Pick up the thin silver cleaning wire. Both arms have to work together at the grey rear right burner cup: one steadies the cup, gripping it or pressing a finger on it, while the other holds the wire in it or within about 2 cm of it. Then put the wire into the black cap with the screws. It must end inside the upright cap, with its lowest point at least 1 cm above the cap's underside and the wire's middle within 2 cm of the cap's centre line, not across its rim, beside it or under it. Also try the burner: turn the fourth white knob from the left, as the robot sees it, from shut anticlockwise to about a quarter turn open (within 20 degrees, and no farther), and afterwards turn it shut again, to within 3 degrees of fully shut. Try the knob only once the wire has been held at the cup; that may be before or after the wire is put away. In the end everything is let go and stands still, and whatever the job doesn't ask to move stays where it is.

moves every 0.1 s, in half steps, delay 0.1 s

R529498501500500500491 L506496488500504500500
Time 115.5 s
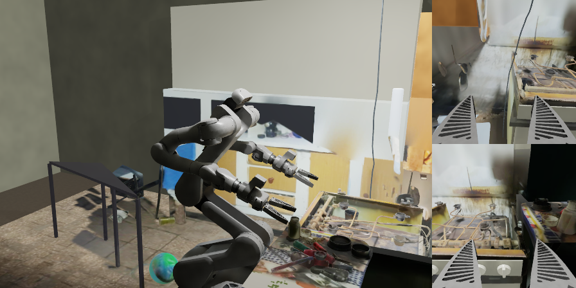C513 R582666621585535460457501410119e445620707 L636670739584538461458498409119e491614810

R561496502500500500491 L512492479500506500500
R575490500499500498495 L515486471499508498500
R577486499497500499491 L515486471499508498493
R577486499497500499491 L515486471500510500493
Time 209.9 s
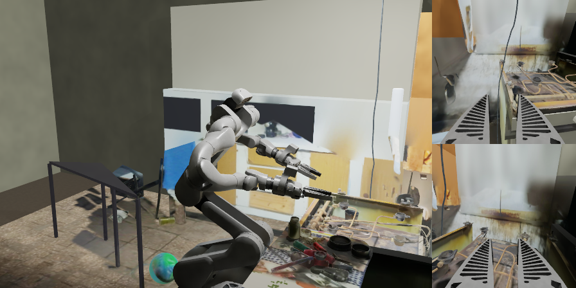C513 R623650638596512476476495403052e476621607 L637660734578534447444499417058e507603832

R384554480507520483500e378538596
R398556487507518488500e396530588
R406568498505514497500e414518579
R420568509504508503500
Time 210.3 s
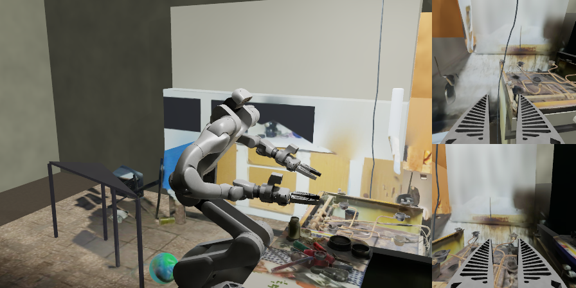C513 R607656634594503466466499406052e461626619 L637660734578534447444499417058e507603832

R430558511503506501500
R456536506e457506549
R460538508503506501500e456510561
R450550520503506501500
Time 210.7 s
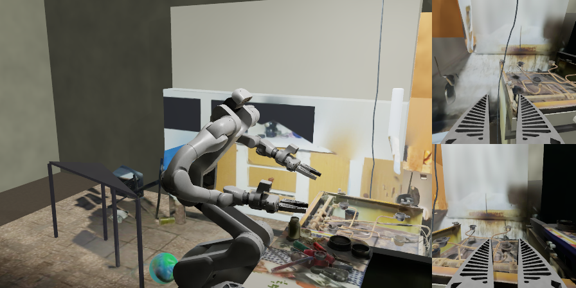C513 R598663635593503463463500407052e452628628 L637660734578534447444499417058e507603832

R443558520503506501500
R462536514e465508566
R461534512500504500500e463508580
R447550519500506500500
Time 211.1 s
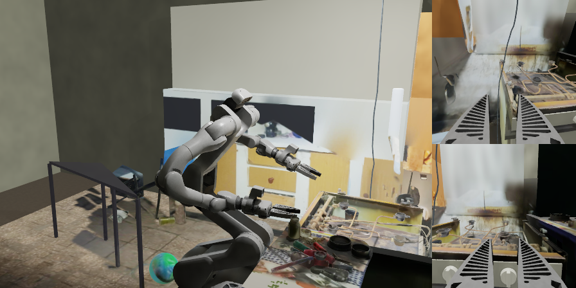C513 R589672638591502460460500409052e446630641 L637660734578534447444499417058e507603832

R445554520502506499500
R464536513e481506567
R482534504500504500500e488512572
R488542503500504500500
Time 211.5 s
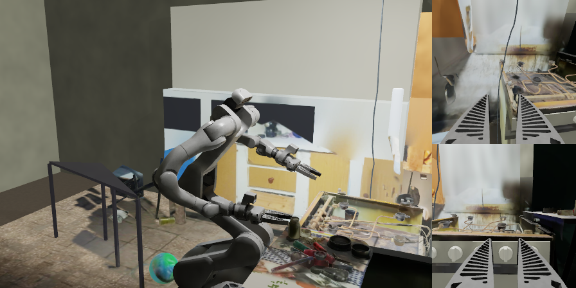C513 R582680640590502457457500410052e442632652 L637660734578534447444499417058e507603832

R496536500
R502520504501502497500e504514554
R508512503e503512561
R507512501
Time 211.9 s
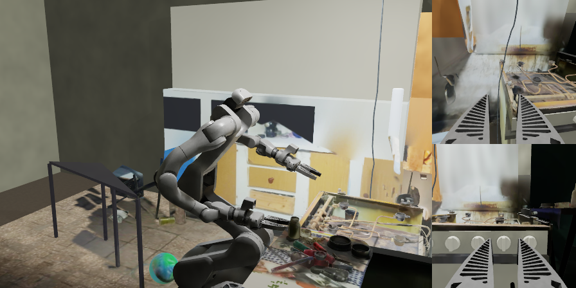C513 R582686639589501455455500411052e443635661 L637660734578534447444499417058e507603832

R509510500
R510508497499498498500e507508528
R510506497e507508532
R506508499
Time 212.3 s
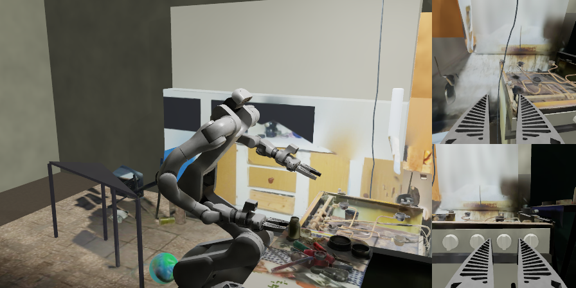C513 R584687638589500455455500411052e444637667 L637660734578534447444499417058e507603832

R505508502
R508506498
R507502501
R504500503e502502513
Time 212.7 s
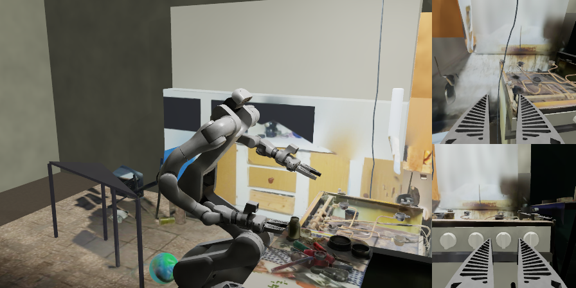C513 R585689638589500455455500411052e445638669 L637660734578534447444499417058e507603832

R500502504e501500511
R497502504
R498500505
R498500505
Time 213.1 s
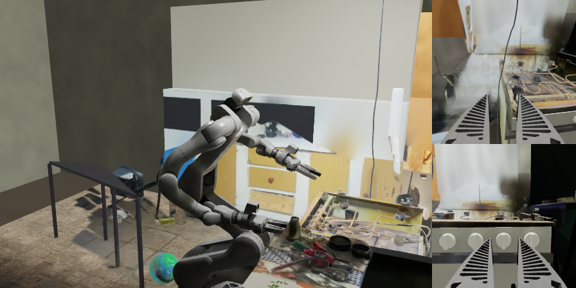C513 R585689638590500455455500410052e445638670 L637660734578534447444499417058e507603832

R500500504
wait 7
R504500498
R507502497
R506502495
R509502491
R511504490
R509504491
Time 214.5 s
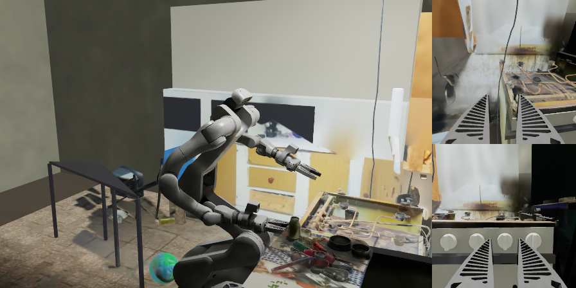C513 R587689638590500456456501410052e446639670 L637660734578534447444499417058e507603832

R507502492
R507504492
R507502492
R507502492
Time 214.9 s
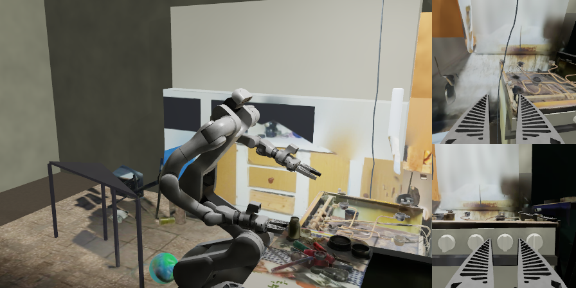C513 R588689637590500456456501410052e446640670 L637660734578534447444499417058e507603832

R505504493e504504509
R505504493e504504509
R505504491
R503504492
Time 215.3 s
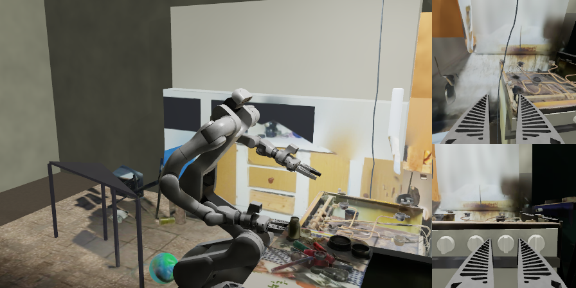C513 R589688637590500456456501410052e447640671 L637660734578534447444499417058e507603832

R503504492
R503502492
R500502491
R500502491
R501502493
R500502496
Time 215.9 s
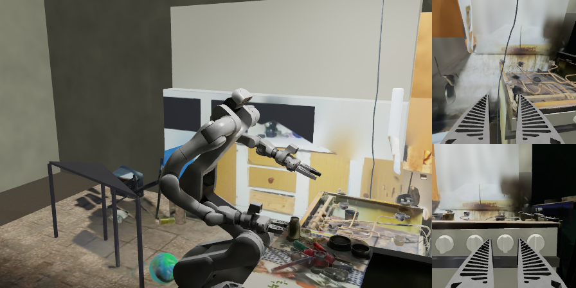C513 R589689637590500456456501410052e447640671 L637660734578534447444499417058e507603832

hold
R501500497500502500495
R502500499500500500495
R500500500500500500492
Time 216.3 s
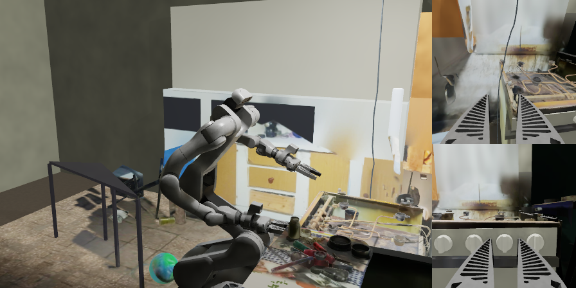C513 R589689636589500455455501411049e447640671 L637660734578534447444499417058e507603832

R500500500500500500492
R500500500500500500492
hold
hold
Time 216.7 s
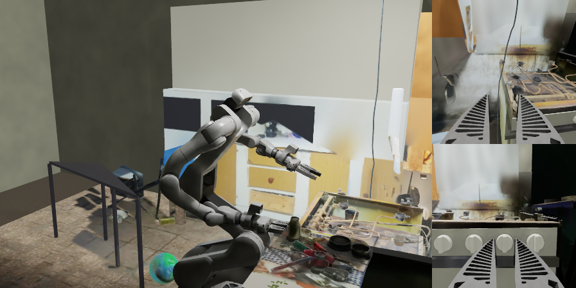C513 R589689636589500455455501411038e447640671 L637660734578534447444499417058e507603832

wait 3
R500500500500500500495
R500500500500500500495
R500500500500500500492
R500500500500500500492
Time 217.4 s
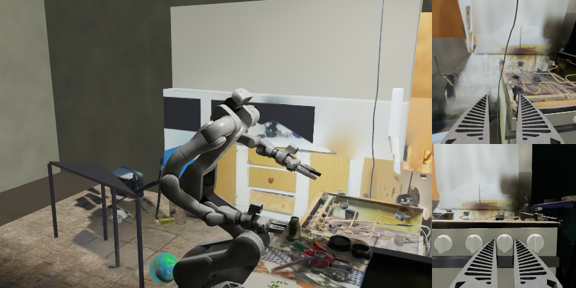C513 R589689636590500455455501410033e447640671 L637660734578534447444499417058e507603832

R499500498500500500495
R500500500500500500495
R500500500500500500506
hold
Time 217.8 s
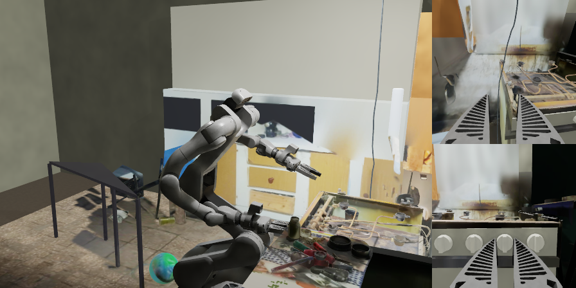C513 R589689636590500455455500410033e447640671 L637660734578534447444499417058e507603832

hold
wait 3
R500500500473500513500
R500500500446500526500
R499500498438500532500
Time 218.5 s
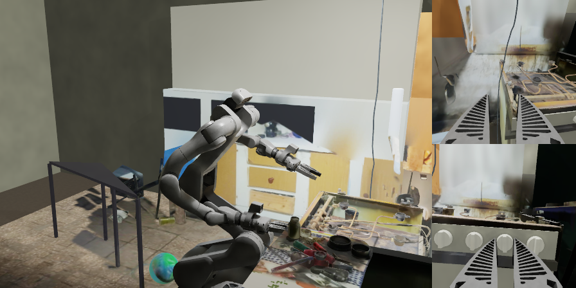C513 R589689636590500455456486411033e447640671 L637660734578534447444499417058e507603832

R499500498438502532500e491488533
R499500498438502532500e494488538
R499502498438502532500
R499500498438500532500
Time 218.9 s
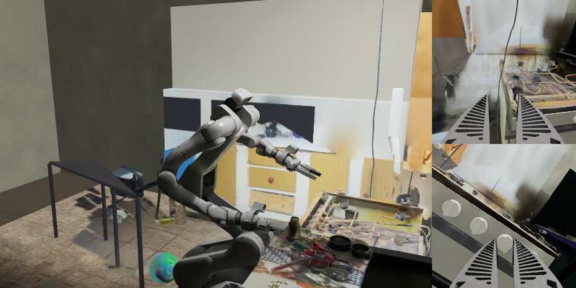C513 R589689636589500455466433433033e445638676 L637660734578534447444499417058e507603832

R499500498438500532500
R499500498438502532500e500496522
R499500498438502532500e502498523
R499500498440502531500
